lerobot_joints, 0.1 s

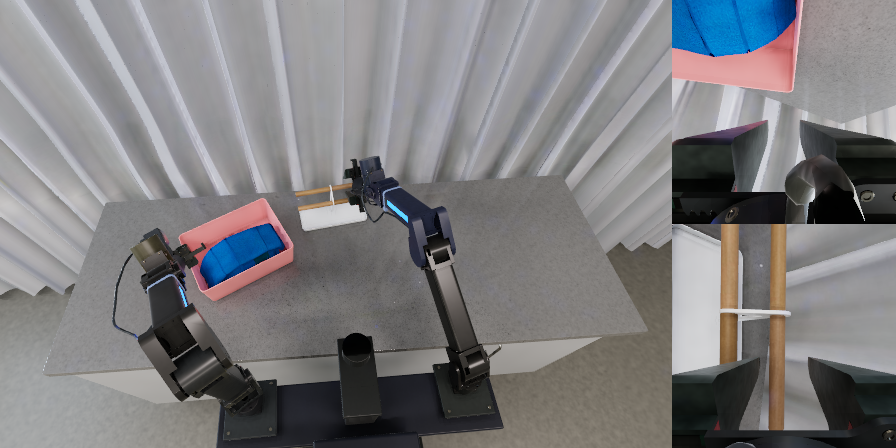R joints 16 149 120 -13 -14 95, 632 -36 159, 64 43 -64, 68 9 73, 43. L joints 32 85 51 -14 9 -1, 349 443 244, 65 21 -73, -44 89 -13, 26. Camera -148 50 1085, 56 -4 -83, -9 -100 -2
{"right_j1.pos": 15.5, "right_j2.pos": 149.3, "right_j3.pos": 120.4, "right_j4.pos": -12.7, "right_j5.pos": -13.9, "right_j6.pos": 95.2, "right_grip.pos": 51, "left_j1.pos": 32.2, "left_j2.pos": 85.1, "left_j3.pos": 51.1, "left_j4.pos": -13.5, "left_j5.pos": 9.4, "left_j6.pos": -0.8, "left_grip.pos": 30}

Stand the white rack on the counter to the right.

{"right_j1.pos": 16.5, "right_j2.pos": 156.8, "right_j3.pos": 130.3, "right_j4.pos": -15.2, "right_j5.pos": -12.6, "right_j6.pos": 96.6, "right_grip.pos": 52, "left_j1.pos": 32.2, "left_j2.pos": 85.1, "left_j3.pos": 51.1, "left_j4.pos": -13.5, "left_j5.pos": 9.4, "left_j6.pos": -0.8, "left_grip.pos": 30}
